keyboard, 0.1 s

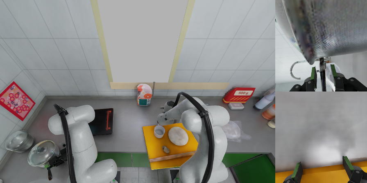R 269 1130 609, 0 100 1, 99 0 10, 87. L -668 1054 214, -82 1 -57, -1 100 3, 35. Camera 1135, 0 73 68, 100 0 0

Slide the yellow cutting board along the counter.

R> r2 w1 x1 L> d6 r1 w4
